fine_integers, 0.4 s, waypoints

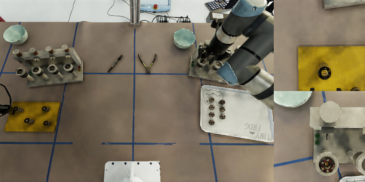R 580 -361 173, 0 0 -100, -22 -98 1, 39. L 350 604 84, 0 0 -100, -2 -100 0, 39. Camera 186 -21 802, 35 0 -93, 0 -100 0
58026,-36097,17315,31179,-3417,-18,3870,34950,60383,8385,-31369,262,-27,3873

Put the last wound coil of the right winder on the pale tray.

60661,-36745,15295,31195,-3421,-42,3908,34951,60383,8387,-31371,266,-31,3910
